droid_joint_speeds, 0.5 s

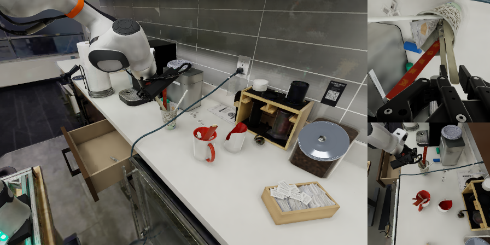R joints 21 -4 -19 -133 42 151 -126, 599 54 384, 41 35 -84, -90 3 -43, 22. Camera 245 -581 722, 52 65 -55, 78 -62 1

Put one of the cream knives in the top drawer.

[0.00, -0.01, 0.01, -0.01, -0.04, 0.01, 0.06, 1.00]
